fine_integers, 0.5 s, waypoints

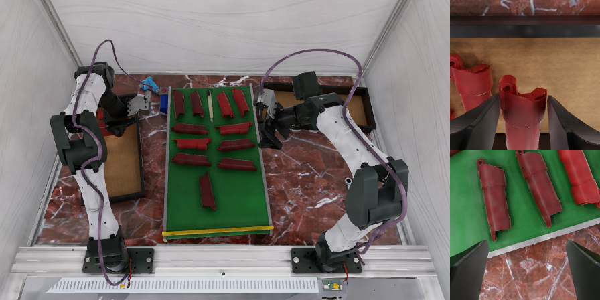R 336 -121 178, 18 74 -65, 97 -24 0, 73. L 430 356 66, 0 -24 -97, -98 -18 5, 41. Camera -182 6 952, 51 -1 -86, 0 -100 1
33632,-12117,17777,-19319,-15184,-8915,7329,42957,35604,6627,22643,-18795,2320,4071

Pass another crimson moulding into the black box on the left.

33552,-12173,17578,-19342,-15155,-8842,7384,43136,35662,2869,22720,-18914,2583,1597
